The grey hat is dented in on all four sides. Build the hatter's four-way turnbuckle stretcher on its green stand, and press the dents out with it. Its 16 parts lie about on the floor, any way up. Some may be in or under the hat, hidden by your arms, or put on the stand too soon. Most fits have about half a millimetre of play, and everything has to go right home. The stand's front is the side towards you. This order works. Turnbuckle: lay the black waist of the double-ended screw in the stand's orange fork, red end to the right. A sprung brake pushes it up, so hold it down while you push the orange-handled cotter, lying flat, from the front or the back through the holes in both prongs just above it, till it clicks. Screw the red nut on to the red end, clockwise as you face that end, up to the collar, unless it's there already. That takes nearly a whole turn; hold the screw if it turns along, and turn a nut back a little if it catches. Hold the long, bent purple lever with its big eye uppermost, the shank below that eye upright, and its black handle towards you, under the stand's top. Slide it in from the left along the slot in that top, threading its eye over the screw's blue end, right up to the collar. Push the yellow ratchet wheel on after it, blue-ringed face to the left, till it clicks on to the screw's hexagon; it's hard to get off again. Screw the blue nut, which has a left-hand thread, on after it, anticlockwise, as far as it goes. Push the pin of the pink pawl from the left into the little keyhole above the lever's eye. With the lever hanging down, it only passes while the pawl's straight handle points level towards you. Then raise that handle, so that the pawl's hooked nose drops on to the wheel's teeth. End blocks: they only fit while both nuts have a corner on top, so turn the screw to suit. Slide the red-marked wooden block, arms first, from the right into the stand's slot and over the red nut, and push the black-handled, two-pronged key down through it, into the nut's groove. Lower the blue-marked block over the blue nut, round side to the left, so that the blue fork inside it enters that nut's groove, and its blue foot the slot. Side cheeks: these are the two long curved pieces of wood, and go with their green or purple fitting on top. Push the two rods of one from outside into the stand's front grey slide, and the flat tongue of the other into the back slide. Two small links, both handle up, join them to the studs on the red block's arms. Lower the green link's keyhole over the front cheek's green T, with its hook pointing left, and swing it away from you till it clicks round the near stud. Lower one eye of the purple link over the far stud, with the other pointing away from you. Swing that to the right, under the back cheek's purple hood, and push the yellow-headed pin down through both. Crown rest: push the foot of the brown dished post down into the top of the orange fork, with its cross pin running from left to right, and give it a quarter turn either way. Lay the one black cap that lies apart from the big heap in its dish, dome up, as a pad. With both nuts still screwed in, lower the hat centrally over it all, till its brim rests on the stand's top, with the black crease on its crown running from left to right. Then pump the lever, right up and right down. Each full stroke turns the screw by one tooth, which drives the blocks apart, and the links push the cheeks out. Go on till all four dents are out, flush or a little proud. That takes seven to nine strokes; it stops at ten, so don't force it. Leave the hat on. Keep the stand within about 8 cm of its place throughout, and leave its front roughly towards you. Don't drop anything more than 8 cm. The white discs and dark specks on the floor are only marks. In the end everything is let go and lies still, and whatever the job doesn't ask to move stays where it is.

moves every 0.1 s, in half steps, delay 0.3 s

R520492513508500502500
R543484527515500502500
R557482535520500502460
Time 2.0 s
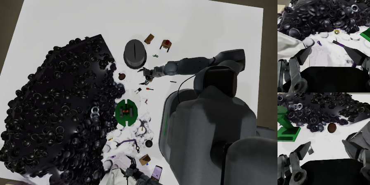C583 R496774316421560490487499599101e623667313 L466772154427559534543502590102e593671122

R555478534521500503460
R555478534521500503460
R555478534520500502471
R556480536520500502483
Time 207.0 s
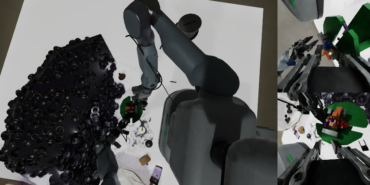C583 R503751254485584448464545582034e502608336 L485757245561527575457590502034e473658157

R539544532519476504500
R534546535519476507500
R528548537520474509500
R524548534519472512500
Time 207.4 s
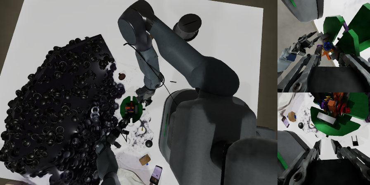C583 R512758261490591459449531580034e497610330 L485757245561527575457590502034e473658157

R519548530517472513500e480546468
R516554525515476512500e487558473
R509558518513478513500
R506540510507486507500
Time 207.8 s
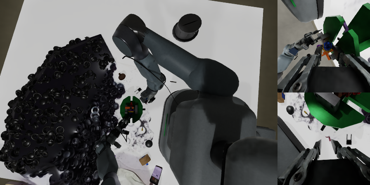C583 R516767268490595470432516571034e491617322 L485757245561527575457590502034e473658157

R503534505506490506500
R499536506505488508500
R504534502504488507500e507540500
R502528506504492507500e513530509
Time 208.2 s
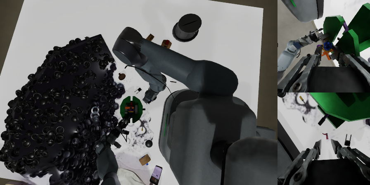C583 R518776271486596475422505563034e489627317 L485757245561527575457590502034e473658157

R497522502503496505500
R498518497
R495516496
R496514498501498502500e508514509
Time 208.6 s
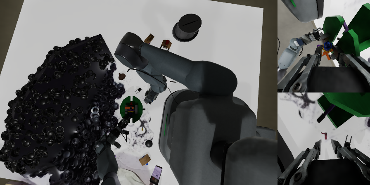C583 R518782272483596477418499557034e490633316 L485757245561527575457590502034e473658157

R499514498e509514511
R499514498501498502500
R497512499
R498506497
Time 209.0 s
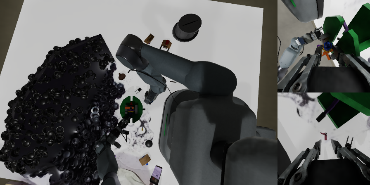C583 R518785272483596478417498556034e491636316 L485757245561527575457590502034e473658157

hold
hold
hold
hold
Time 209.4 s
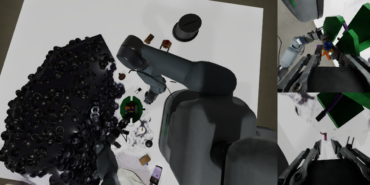C583 R517787272482596478417497555034e491638316 L485757245561527575457590502034e473658157

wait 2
R495516496500500500486
R493528493498500501486
R496522493498500501491
R497518495
R497520492e514516510
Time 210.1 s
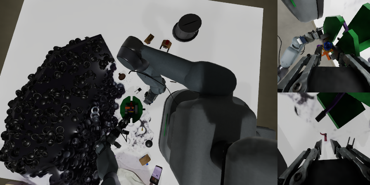C583 R517789271482596478417497555026e492639316 L485757245561527575457590502034e473658157

R497520492e516518514
R499512498
R498508497
R499510498
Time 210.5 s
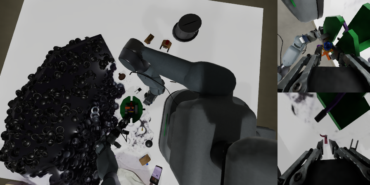C583 R516793270481596477416497555021e493643316 L485757245561527575457590502034e473658157

R501514497
R499510498
R500508496
R500510496e508508509
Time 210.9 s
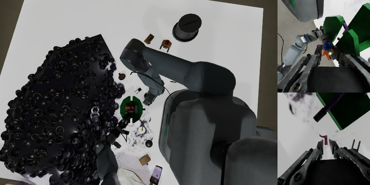C583 R515795269481596477417497555021e494645316 L485757245561527575457590502034e473658157

R501508497499500498479e509506511
R501502502499500498479
R500500500500500500489
R500500500500500500491
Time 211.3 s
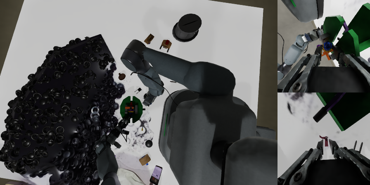C583 R515797268482596477416497555016e495647316 L485757245561527575457590502034e473658157

R500500500500500500491
R500500500500500500491
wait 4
R500470500 L491496489
R503440501499500498491 L483492477
R503446501 L481494477
R515448498490506492491 L482492478500496500500
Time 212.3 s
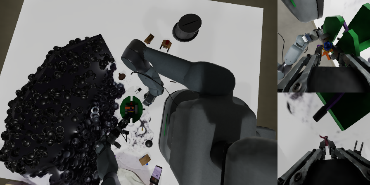C583 R515797269482596477416497555009e495646318 L485756245561527575457590502034e473658157

R526438496481512486491e524442560 L483484477500492496500
R522440501481512486491e527444561 L484484479500490496500
R521438496480512484491 L491478489501488494492
R523432492478514483491 L498474494501484490492
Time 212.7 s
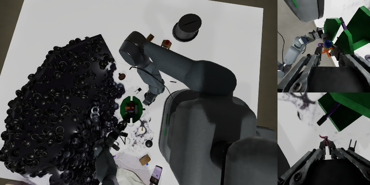C583 R517786268485595473418503557009e495637322 L482755240559527576458591502034e473656154

R516448499484512486491 L500478493502488492495e513496456
R517446497483512485491 L501478494502486492500e515496453
R516434492477514482491e550448553 L498472497502482489500
R512452497483510487491e544462543 L504478495502488492500
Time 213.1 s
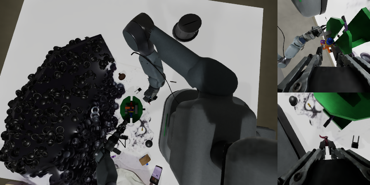C583 R521774268492592461425521563009e501625334 L480751237553524581462592498027e474654147

R498456494483512487491 L502478496502486492500
R494442483476516480491 L498470494502480489500
R476440484473518479491 L500470488501480487500
R466446484474518481491 L502468492501480487500
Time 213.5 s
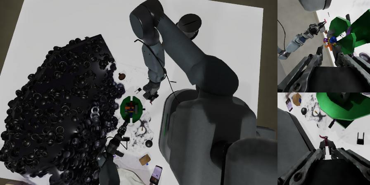C583 R524763266499586449434538565009e509617342 L480747236546520587468595495027e476652138

R459450483474518481491 L501466494501480487500
R458448479474516481491 L502466492501480487500
R458450482474516481491e529502520 L503464493504480488500
R458450479473518479491e529508520 L502466492504478488500e534490450
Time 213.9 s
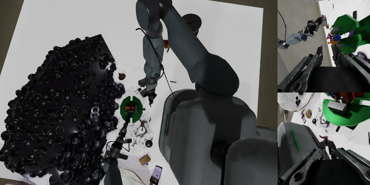C583 R521751262504574433450560562009e515612347 L479742234533517593478597491027e480649129

R461452480473520479491 L502468492501478487500e536490451
R464450480474518481491 L503466493501480487500
R464450480473516479491 L503464493504480488500
R464450480473516479491 L502466492504480488500
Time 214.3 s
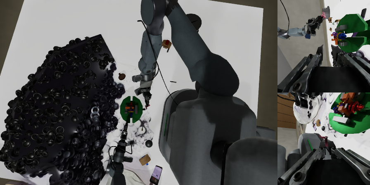C583 R514740257505558418469579553009e519613350 L479736232519514597488599489027e485646119

R460454478473518479491 L504470491501480487500
R456456476473518479491e504528502 L502466492501478487500
R448468474477514482491 L503466493501478487500
R438476473479514485491 L503466493501480487500
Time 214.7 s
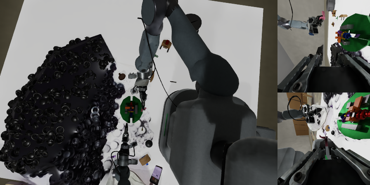C583 R506729252502539408488591539009e520616350 L478730230505511599498599489027e492643111

R435480472481512486491 L503466493504480488500
R438484473481512486491 L502466492504480488500
R435484472480512487491e485540484 L504468491501480487500
R439486475481510486491e488540484 L502468492502480489500
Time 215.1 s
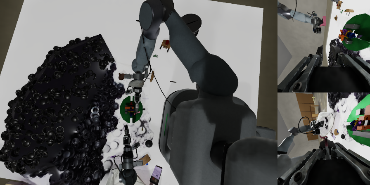C583 R495722246496523403505597523009e518622348 L478724227490511599509599490027e498639104

R461492487490506492491 L503478498503488493500
R466492488492506495491 L502484499501490494500e524496485
R465492486490508492491 L496484498500488493500e525494484
R466492484489506493491 L501482497500488493500
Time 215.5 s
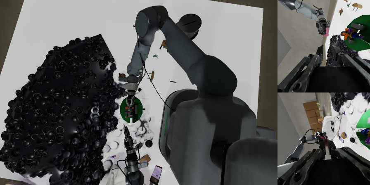C583 R483719241490512401516598510009e514629345 L478718225477511597518598493027e504636099

R474494488492504495491 L500484500502492496500
R479496492495504496491 L498490504
R481494493493502497491 L495494508502496499500
R484496494493502497491 L495496508
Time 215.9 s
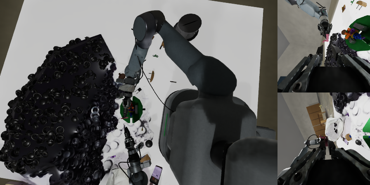C583 R477718238486506401521598503009e512632342 L478716225471512595523597495027e507635097

R485496495 L499496510
R488496496496502498491e486498490 L495498508499498498500
R487494494496502498491e485500488 L495496508
R488496496498502497491 L497494507
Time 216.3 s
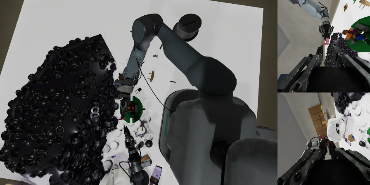C583 R473717237485503401524597499009e510634340 L477715226469512594524597496027e508636097

R490498499 L496496505
R496500498 L498498504
L497498502
L497498502
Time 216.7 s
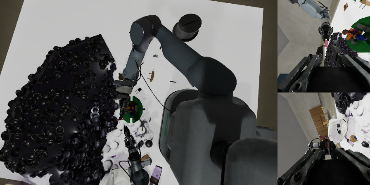C583 R471717236483501401526597496009e509634339 L477714227468513594526597496027e507636097

L497498502
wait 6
L494502513501498497500
L490504525
L497502521
L495504515
L494508516
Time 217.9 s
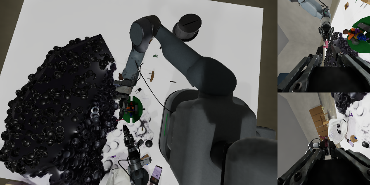C583 R471717235483501401526596496009e508634339 L476714229467513594526596496027e506637098

L494504516500498500500
L496506512
L498504511
L496504512
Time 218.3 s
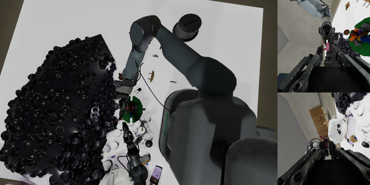C583 R471717235483501401526596496009e508634339 L474715233467512594526596497027e504639100

L495506510
L495504508
L497504502499500498473
L499504498499500498473
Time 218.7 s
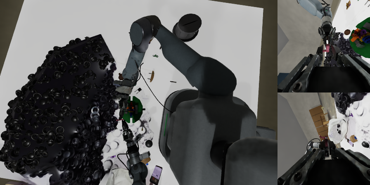C583 R471717235483501401526596496009e508634339 L474715236467512593527596497027e502641101

L499502498500500500484
L499500498500500500490
L499500498500500500490
L500500500500500500490
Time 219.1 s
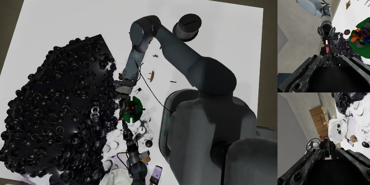C583 R470716235483501401526596496009e508634339 L473716237467513593527596496011e501641102

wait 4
R500500500500500500514
R500500500500500500509
R500500500500500500506
hold
hold
hold
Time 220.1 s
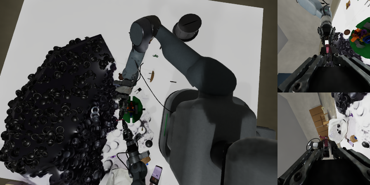C583 R470716235483501401526596496017e509634339 L473716237467513593527596496011e501641102

R503500519
R504500533
R503500538
R503500524
R501500521
R502498518
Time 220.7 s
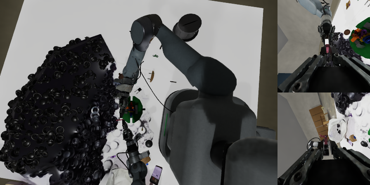C583 R471717239483501401526596496017e510634340 L473716237467513593527596496011e501641102

R500500519
R501498516
R501500516
R501500516
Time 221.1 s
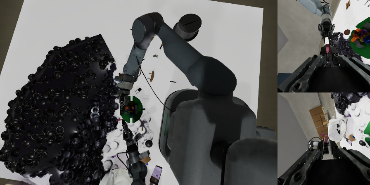C583 R472717243483501401526596496017e511633341 L473716237467513593527596496011e501641102

R502500515
R502500511
R500498507
R499498503
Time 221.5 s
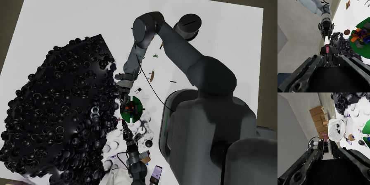C583 R472716245483501401526597496017e512633342 L473716237467513593527596496011e501641102

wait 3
R517512504513506499500 L513522499502502506490
R534524505528512496500 L527544497505504511490
R547524503533514493500 L537566495502504511490
R549518495531514492500 L536570494500504512490
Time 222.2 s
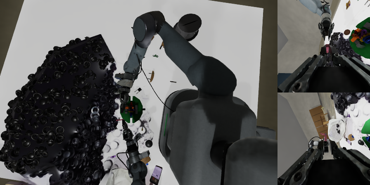C583 R472716246483501401526597496017e512633342 L473716237467513593527596496011e501641102

R549516495529514493500 L536566494501506513490
R549518495532512494500 L535568492500504512490
R547518496532512494500e563476531 L536568494502504511490e514556526
R548516493529514493500e564486530 L539568494503506512490e518558529
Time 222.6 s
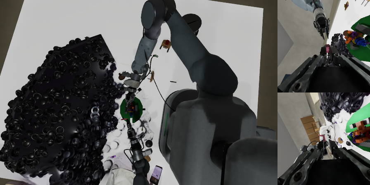C583 R480724249472528408530593520017e522622351 L480725237469505595517599500011e500651108

R546516494529514493500 L532568494501504513490
R544514491529512493500 L529564493500504512490
R530506491517508497500 L521542496500502507490
R530504491514506496500e520508506 L516536499500502507490
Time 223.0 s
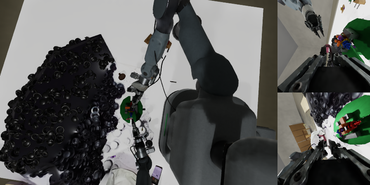C583 R489731250465551422537584539017e533617356 L487737237472500596508600503011e502662114

R526514500519508497500e520512506 L518532505503504508490
R527508495515508498500 L518534505502504506490
R522506493510504496500 L513528501499502506490
R520506494510504496500 L507516507
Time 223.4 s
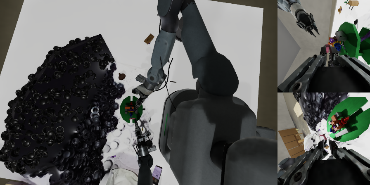C583 R494734251461565434542576550017e536616357 L492745237474496596502600504011e504669119

R518508495512504497500 L504506514
R520506494510502496500 L503502517
R517506494508502497500e506514501 L502502515e509510504
R515506498508504497500e508518502 L503502512e511508502
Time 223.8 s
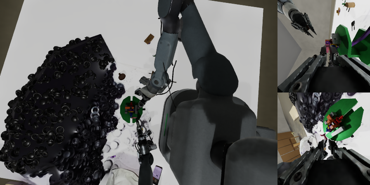C583 R498736251459571443545570555017e536618357 L494749238475496597500600504011e505673122

R514504496506504498500 L503502512
R512504497506502498500 L503502512
R510502496 L503500508
R504498495
